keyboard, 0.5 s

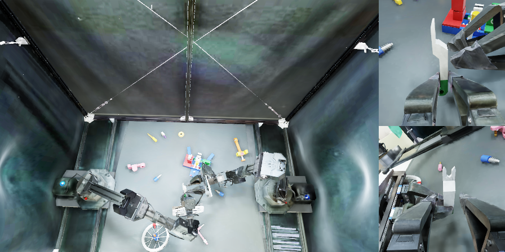R 27 1180 207, -96 18 -23, -13 46 88, 30. L 10 1214 186, -13 45 88, 99 6 12, 9. Camera 1269, 2 90 43, 100 -3 0

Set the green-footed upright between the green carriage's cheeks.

R> a8 f1 s1 x1 L> x9
